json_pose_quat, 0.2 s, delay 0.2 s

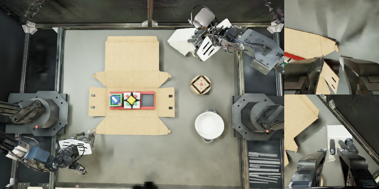R 280 -180 179, 36 36 -86, 76 -64 5, 22. L -84 250 53, 37 -31 -87, -2 94 -35, 27. Camera 4 4 860, 10 3 -99, 2 -100 -3
{"right": {"position": [0.280, -0.180, 0.179], "rotation": [0.089, -0.873, -0.412, -0.247], "gripper": 0.022}, "left": {"position": [-0.084, 0.250, 0.053], "rotation": [0.183, -0.044, 0.967, -0.171], "gripper": 0.027}}

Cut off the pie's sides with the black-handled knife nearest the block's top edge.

{"right": {"position": [0.284, -0.177, 0.165], "rotation": [0.087, -0.874, -0.411, -0.243], "gripper": 0.021}, "left": {"position": [-0.084, 0.250, 0.054], "rotation": [0.183, -0.043, 0.967, -0.170], "gripper": 0.028}}
